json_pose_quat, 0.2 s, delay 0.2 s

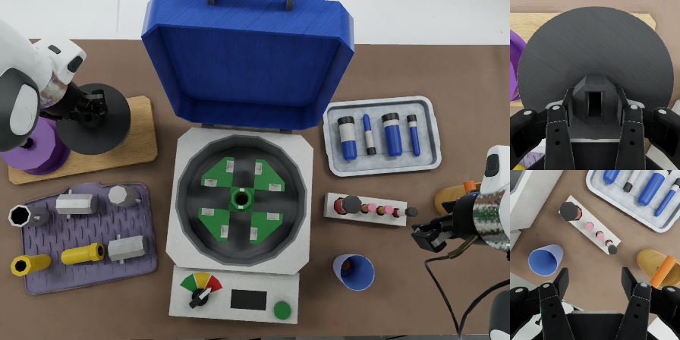R 449 -318 271, 0 -1 -100, 56 -83 1, 67. L 675 362 146, 0 0 -100, 19 -98 0, 45. Camera 444 9 851, 16 -2 -99, 0 -100 2
{"right": {"position": [0.449, -0.318, 0.271], "rotation": [0.003, 0.956, 0.292, -0.001], "gripper": 0.067}, "left": {"position": [0.675, 0.362, 0.146], "rotation": [0.000, 0.996, 0.095, 0.000], "gripper": 0.045}}

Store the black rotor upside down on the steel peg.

{"left": {"position": [0.674, 0.360, 0.137], "rotation": [0.001, 0.996, 0.094, -0.002], "gripper": 0.005}}
